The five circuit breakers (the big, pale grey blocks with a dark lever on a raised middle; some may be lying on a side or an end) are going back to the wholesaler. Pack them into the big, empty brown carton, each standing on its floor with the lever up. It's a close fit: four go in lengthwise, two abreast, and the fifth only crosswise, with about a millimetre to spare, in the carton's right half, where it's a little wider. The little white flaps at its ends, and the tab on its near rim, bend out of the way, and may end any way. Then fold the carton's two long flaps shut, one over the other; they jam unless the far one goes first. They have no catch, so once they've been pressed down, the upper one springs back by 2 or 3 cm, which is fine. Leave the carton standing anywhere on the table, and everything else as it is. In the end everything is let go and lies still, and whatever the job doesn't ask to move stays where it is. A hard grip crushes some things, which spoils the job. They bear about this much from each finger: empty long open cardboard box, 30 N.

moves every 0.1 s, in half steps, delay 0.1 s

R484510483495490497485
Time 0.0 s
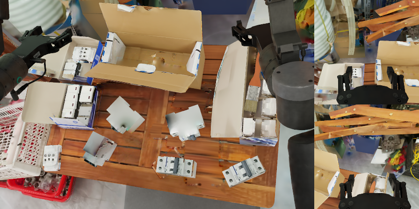C568 R516646338492559580600500510072e534636212 L404643347515556581598502480073e377638222

R468520466488480496485
R458526451485472494490
R457528449485470494500e565468491
R469520464489480495500
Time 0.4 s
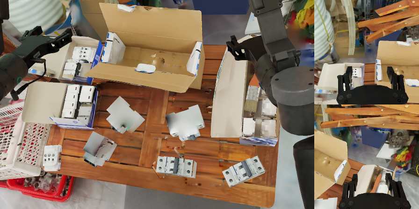C568 R509650331482565574597499525058e541633210 L404643347515556581598502480073e377638222

R469522464489480495500
R457526453485472494500
R469520464489478495500e548468507
R470516467491480495500e550466512
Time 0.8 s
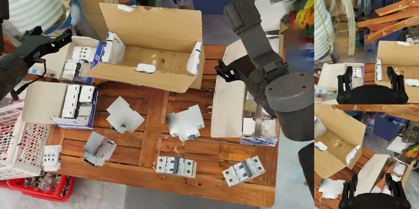C568 R502655323473572564592498540058e550627210 L404643347515556581598502480073e377638222

R462522456488474494500
R469518464489478495500
R467518463490478493500
R460524455488474492500
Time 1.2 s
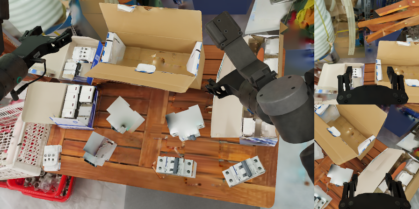C568 R496659316467578553584499554058e558621213 L404643347515556581598502480073e377638222

R469520464492478494500e535468529
R469520464494478490500e532468534
R462524456492474485500
R467518463492478489500
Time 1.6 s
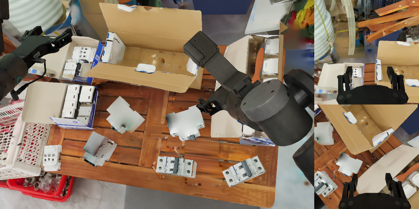C568 R489664307464583542574497567058e564616219 L404643347515556581598502480073e377638222

R468518466494478490500e514482539
R464524457494474486500e511480548
R470520462494478490500
R469518464494478490500
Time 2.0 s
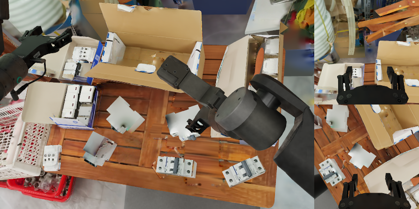C568 R481668299465588532561496579058e566613227 L404643347515556581598502480073e377638222

R464524457492474485500
R472520463495478488500
R476520468495478488500
R466526456491474486500
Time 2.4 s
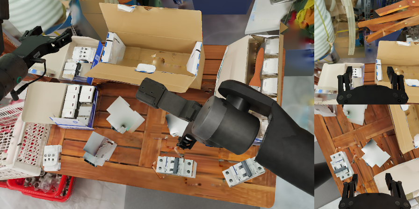C568 R475672291467592522548496588058e566608239 L404643347515556581598502480073e377638222

R473518466495478488500
R475518469497480489500
R473522466495478488500
R471520465495478488500e468474571
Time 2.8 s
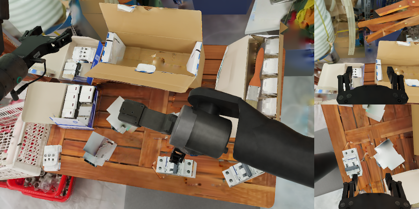C568 R468676283472595513533497594058e563604252 L404643347515556581598502480073e377638222

R487512482497488492500
R489508487498490495500
R488510485496490494500
R487510482496490494500e476482537
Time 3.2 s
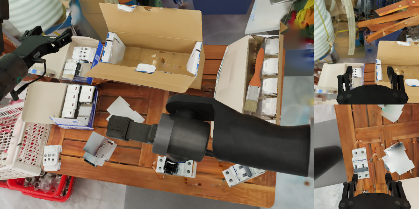C568 R464679279476597508524498597058e558601261 L404643347515556581598502480073e377638222

R490510488498490495500
R491508491499492497500
R491506491499494497500
R491506491499494497500e482476531
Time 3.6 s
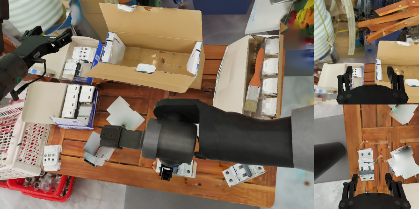C568 R462680276478597505518499598058e554599267 L404643347515556581598502480073e377638222

R492506489497494496500e479468536
R499506497500494496500
hold
hold
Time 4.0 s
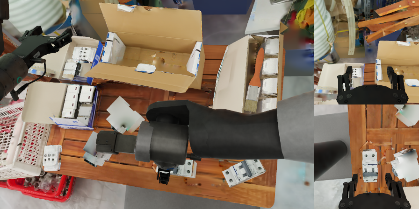C568 R460681274480598503514500599058e551596271 L404643347515556581598502480073e377638222

hold
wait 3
R501522498
R502540496
R506538492
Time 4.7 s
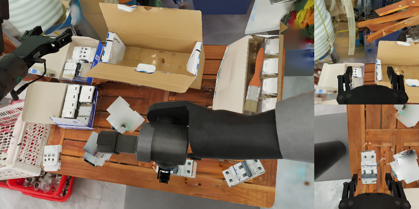C568 R460684275479598504514499599058e550596272 L404643347515556581598502480073e377638222

R504530493e485480521
R502528496e482474527
R508526502
R505522498
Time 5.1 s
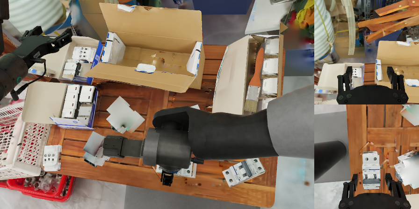C568 R461690274479598503514500599058e548594275 L404643347515556581598502480073e377638222

R501516498
R500516496e486488515
R502516496e484484519
R505516503
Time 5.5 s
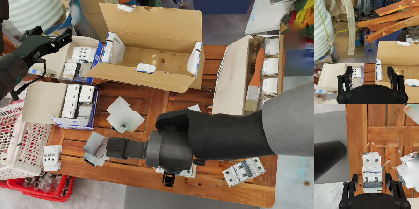C568 R460694273479598503514500599058e546594276 L404643347515556581598502480073e377638222

R504512502
R501506498
R500502496
R499502497
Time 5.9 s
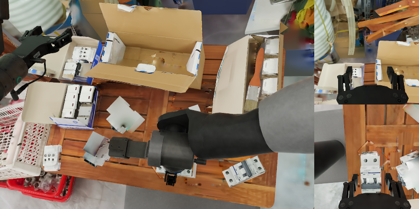C568 R461695274480598503514500599058e545593277 L404643347515556581598502480073e377638222

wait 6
R500500500500498500466
R500500500500498500466
R502500501501500498477
R500500500501500498487
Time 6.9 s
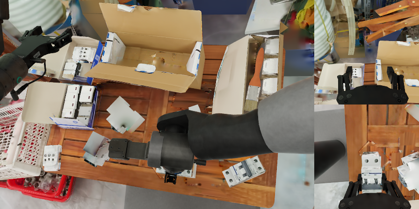C568 R461696273480598503514500599037e545593277 L404643347515556581598502480073e377638222

R500500500500500500487
R500500500500500500487
hold
hold
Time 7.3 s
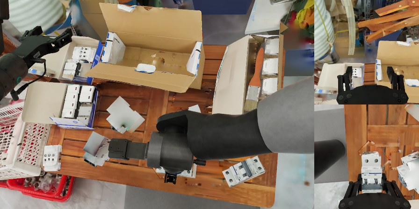C568 R461696273480598503514500599037e545592277 L404643347515556581598502480073e377638222

R500466504500504500490
R501430507499508502490
R496418525504520506490
R498428539505532507490
R500436540504536506490e525476490
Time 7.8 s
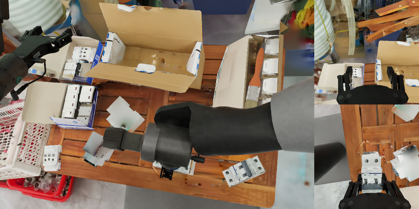C568 R462684276480598506525500597037e550590275 L404643347515556581598502480073e377638222

R499436538503536508490e520470497
R500434545507536508490
R500436545505536507490
R499436542505536507490
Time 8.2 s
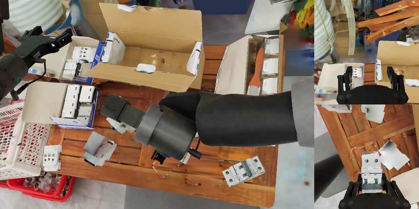C568 R462672284478597513550500586037e554585273 L404643347515556581598502480073e377638222

R500434545505538507490
R501434541505536507490
R500434543505536507490
R500436543505536507490
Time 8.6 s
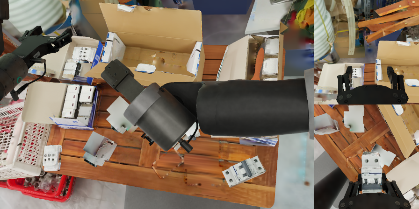C568 R463659292479595521572501569037e556582273 L404643347515556581598502480073e377638222

R500436545505536507490
R501448550504536506490
R502460557504536506490e491466513
R504478567504538505490e485470517
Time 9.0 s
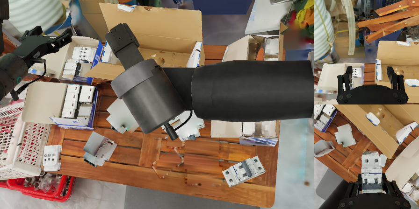C568 R464649301481594528588503547037e556578274 L404643347515556581598502480073e377638222

R507490573504538502490
R508498572501538503490
R506496575503538504490
R505504570501538503490
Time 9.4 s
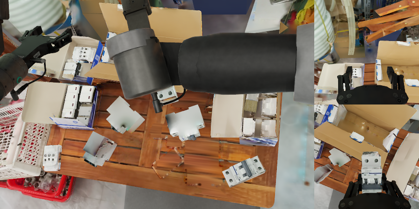C568 R465647315488593534598505521037e552575277 L404643347515556581598502480073e377638222

R505512565500538500490
R505526552497534496490
R500532538497528496490
R500532527497522496490
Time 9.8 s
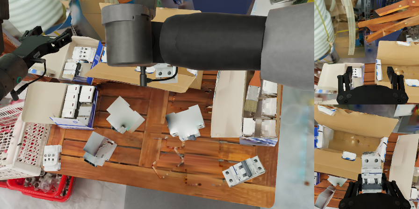C568 R467650327498593536600504495037e546577281 L404643347515556581598502480073e377638222

R502518514498512499490
R503516513498510499490
R503516513499512497490
R501518512497512496490
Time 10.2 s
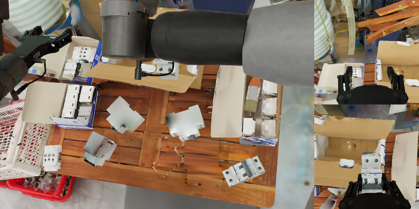C568 R467655331503594535599502485037e541580283 L404643347515556581598502480073e377638222

R500516509498510499490
R500512509498508499490
R500512509499508497490
R500512509499508497490
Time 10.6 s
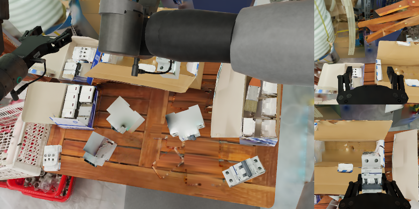C568 R467658333506594533598501478037e538581284 L404643347515556581598502480073e377638222

R501512507499508497490
R501506503
hold
hold
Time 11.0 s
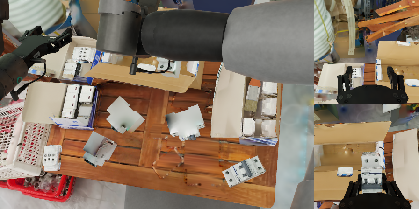C568 R468659334509594533597500474037e536582285 L404643347515556581598502480073e377638222

hold
R501504503
R503508508
R503508508
R503508508
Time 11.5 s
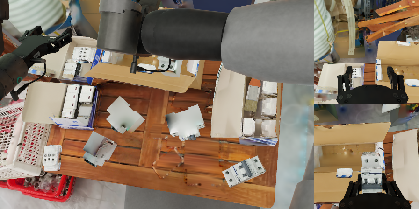C568 R468660335509594532596500473037e536582285 L404643347515556581598502480073e377638222

R502510510e503520495
R503508511e504522493
R500506509499498502490
R503506513
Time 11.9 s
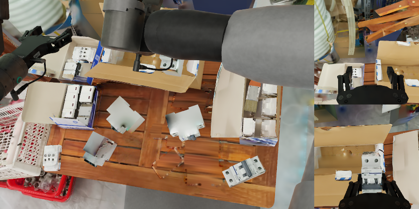C568 R468662336509594532597499474037e536585285 L404643347515556581598502480073e377638222

R505506512
R505506512
R504508513
R503508511e500518496
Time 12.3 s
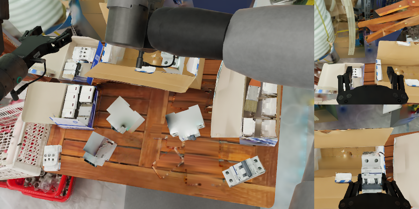C568 R469664339508594532597500474037e536585284 L404643347515556581598502480073e377638222

R503508508e498522495
R500508509496500503490
R502506510
R500508509
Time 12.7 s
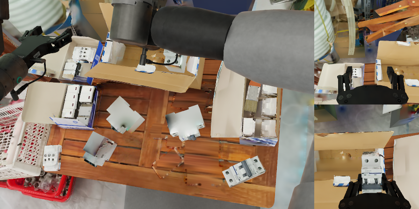C568 R470666340508595531597500475037e535588284 L404643347515556581598502480073e377638222

R499512506
R500510504
R501512503
R498514504e496518494
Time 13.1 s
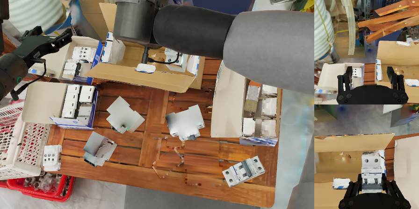C568 R470668341508595531597500474037e535589283 L404643347515556581598502480073e377638222

R499512502e498520495
R498512499
R497510501
R497510501
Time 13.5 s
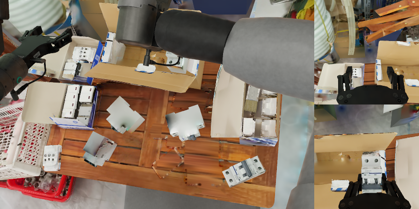C568 R470670341508595531597500474037e535592283 L404643347515556581598502480073e377638222

R497508496
R498508490
R497504492
R497508496497502501490
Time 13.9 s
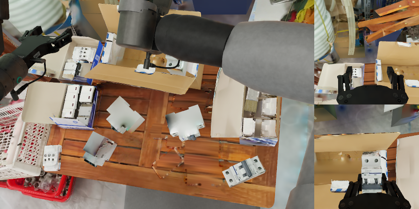C568 R470672340508595531597500475037e534593282 L404643347515556581598502480073e377638222

R500512500495502502490
R500510500
R499510502495500502490
R496512503494500504490e491518495
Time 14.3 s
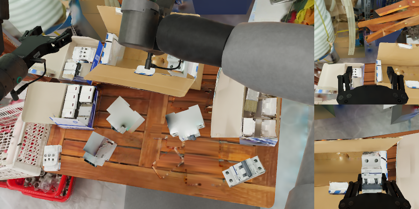C568 R470674340508596528596500474037e534594282 L404643347515556581598502480073e377638222

R498510504495500502490e491520495
R498510504495502502490
R497512505495500502490
R498510504495500502490
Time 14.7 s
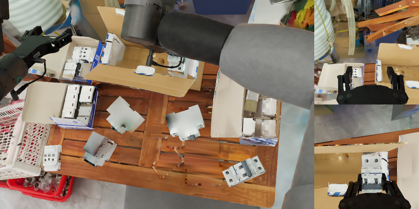C568 R470677341507597524596500473037e532596282 L404643347515556581598502480073e377638222

R499510502495500502490
R498512504
R499512502496500503490e495520493
R497512501e493522492
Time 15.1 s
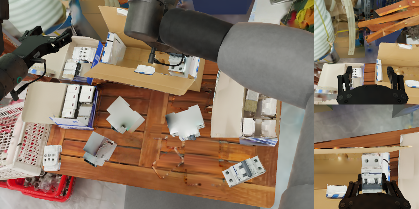C568 R470679341506598521596500473037e531597282 L404643347515556581598502480073e377638222

R497514501
R497510501
R499510502
R499512502
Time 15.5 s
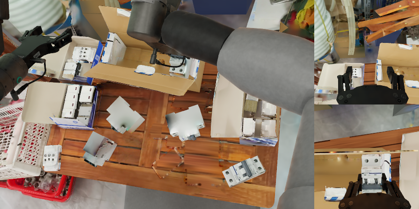C568 R470681341505598520596500473037e530600281 L404643347515556581598502480073e377638222

R498514499
R498514499
R500514500e492518494
R500512500e493518492
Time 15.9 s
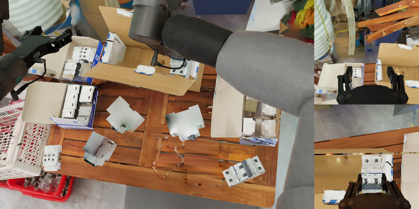C568 R470684341505598520596500473037e529601280 L404643347515556581598502480073e377638222

R498512499
R496512503
R499510502
R498512499
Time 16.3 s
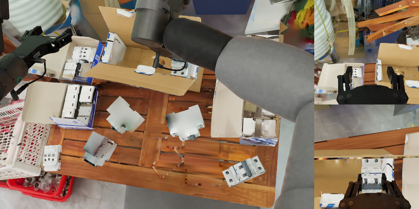C568 R470687341505598520596500473037e529603279 L404643347515556581598502480073e377638222

R498514499498500499490
R498512499
R497512496
R498514495
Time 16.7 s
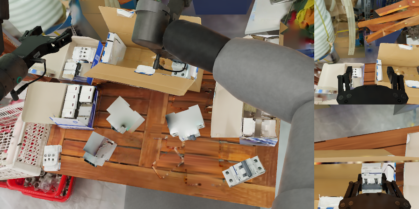C568 R470689341506598519596500473037e527604279 L404643347515556581598502480073e377638222

R498512495500502500490
R497512496e497516492
R497512496500502500490e496516491
R496510494
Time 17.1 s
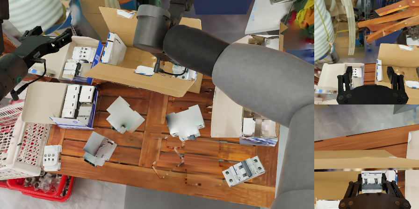C568 R470692340506598519596500472037e527606278 L404643347515556581598502480073e377638222

R498510499502502501490
R499512502
R500512500
R500512500
